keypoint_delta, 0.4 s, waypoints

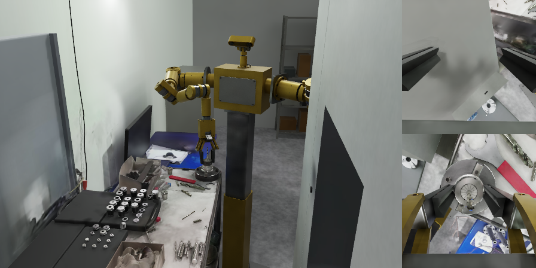R 34 776 1707, 3 99 -13, -96 -1 -29, 48. L 614 442 1648, -38 64 -66, -57 40 72, 91. Camera 865, 0 34 94, 100 0 0

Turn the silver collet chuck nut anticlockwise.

R487501492467499518576500513 L500500500500500500500500500
